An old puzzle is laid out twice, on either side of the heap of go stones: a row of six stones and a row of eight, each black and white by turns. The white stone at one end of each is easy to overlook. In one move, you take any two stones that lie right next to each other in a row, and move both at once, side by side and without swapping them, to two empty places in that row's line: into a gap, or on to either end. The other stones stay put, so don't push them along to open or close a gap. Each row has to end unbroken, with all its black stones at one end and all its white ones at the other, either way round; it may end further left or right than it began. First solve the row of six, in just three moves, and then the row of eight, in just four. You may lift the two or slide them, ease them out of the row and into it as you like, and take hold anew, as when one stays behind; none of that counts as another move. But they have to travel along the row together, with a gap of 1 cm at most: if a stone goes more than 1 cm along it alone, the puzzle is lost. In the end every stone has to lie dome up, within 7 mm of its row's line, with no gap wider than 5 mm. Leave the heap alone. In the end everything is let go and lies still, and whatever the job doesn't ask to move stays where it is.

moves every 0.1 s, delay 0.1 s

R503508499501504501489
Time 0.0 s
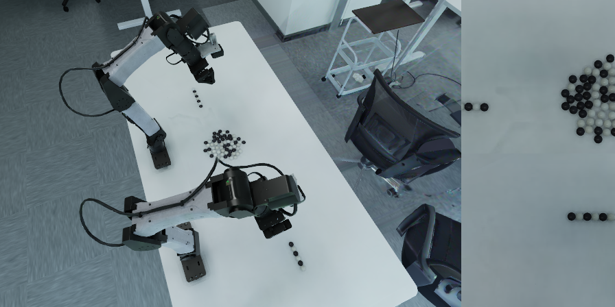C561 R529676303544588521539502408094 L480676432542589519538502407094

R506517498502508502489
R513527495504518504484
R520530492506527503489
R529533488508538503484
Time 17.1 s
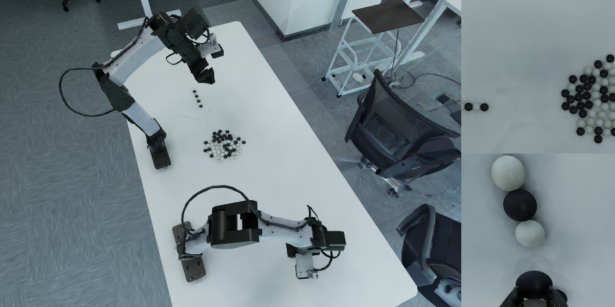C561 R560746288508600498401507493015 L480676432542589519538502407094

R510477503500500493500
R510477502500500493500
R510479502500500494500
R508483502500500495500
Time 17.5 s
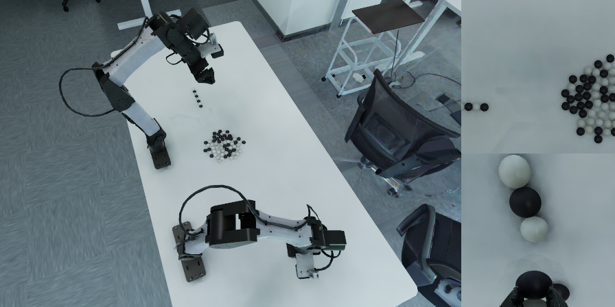C561 R560744288510599498401510493015 L480676432542589519538502407094

R507490502500500497500
R504495501
R503498500
hold
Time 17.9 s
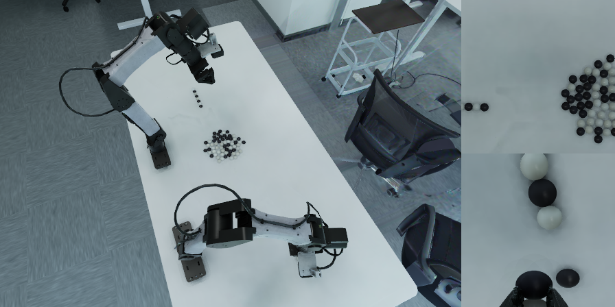C561 R562740289513599498401513493015 L480676432542589519538502407094

hold
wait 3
R497500508499495500500
R493500516499491499500
R488502525498483500500
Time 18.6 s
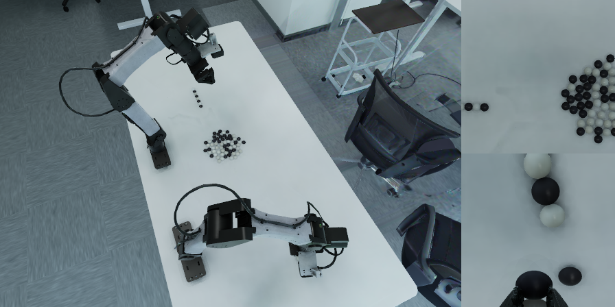C561 R562740290514599498401513492015 L480676432542589519538502407094

R484505529498477501500
R483514523498477503500
R484522517497480505500
R487524508498486505500
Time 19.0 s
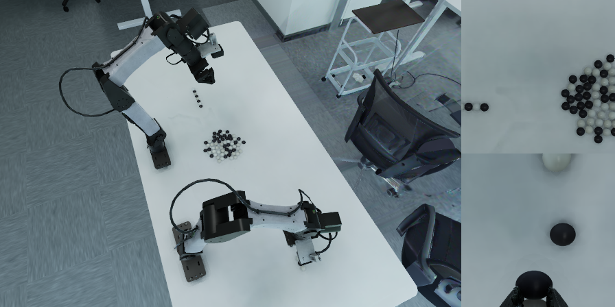C561 R558740299512599499404512473015 L480676432542589519538502407094

R491524502498491505500
R494522499499495504500
R495521498499496504500
R495521498499497504500
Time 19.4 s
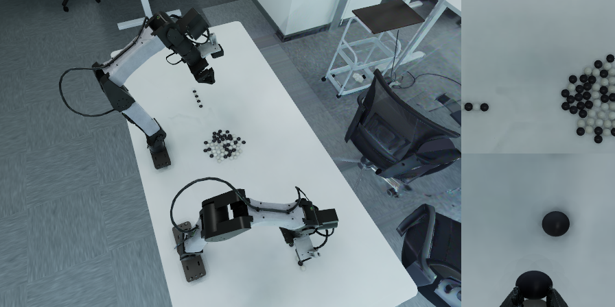C561 R556741301511599499406510467015 L480676432542589519538502407094

R495521498499497504500
R495521498499497504500
R495521498499497504500
R496518498499498503500
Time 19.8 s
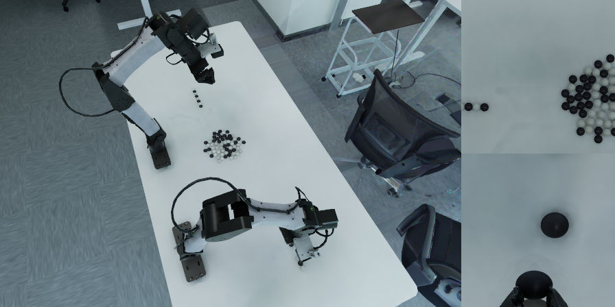C561 R556743301509600499407509465015 L480676432542589519538502407094

R499511499
R502503499
R502500499
hold
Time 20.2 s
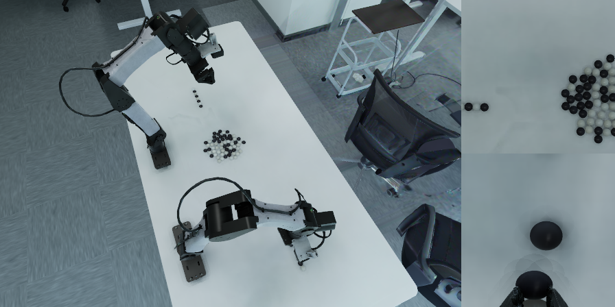C561 R555747301507600499407507464015 L480676432542589519538502407094

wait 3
R499503499500500501500
R498506499499500502500
R497509499499500503500
R496511498499500504500
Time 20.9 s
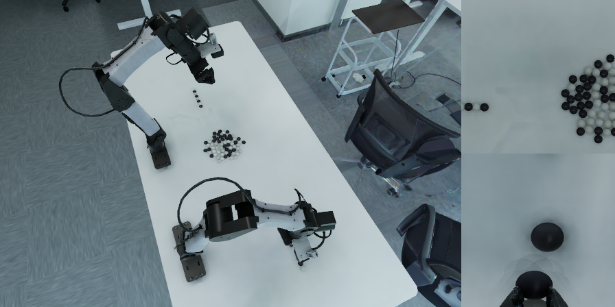C561 R555747301507600499407506463015 L480676432542589519538502407094

R496510498499501504500
R497508498499501503500
R498506499
R498505499
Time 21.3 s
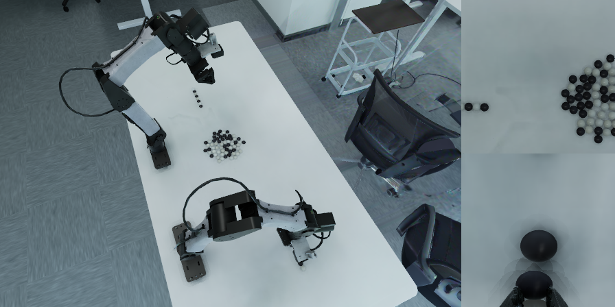C561 R554750300504600499407503463015 L480676432542589519538502407094

R498504499
R499503499
R499502499
R499502499
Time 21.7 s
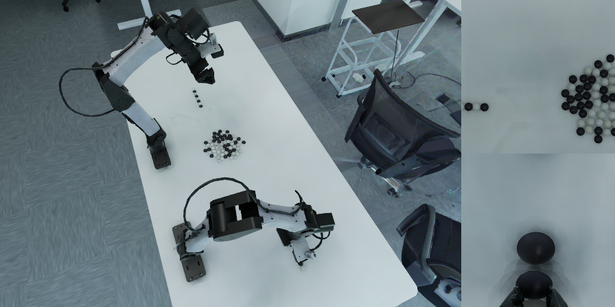C561 R554751300503600498407503463015 L480676432542589519538502407094

R499502499
R499502499
hold
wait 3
R500500499500500501517
